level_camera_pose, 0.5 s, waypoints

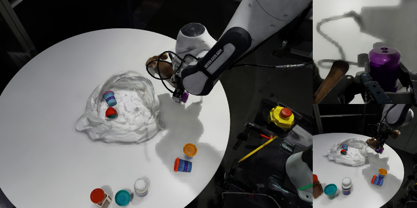R 98 801 566, -2 100 2, -41 1 -91, 46. Camera 866, 0 84 55, 100 0 0
R524700392498600502459501409046

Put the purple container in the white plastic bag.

R527697389500600500459500409007
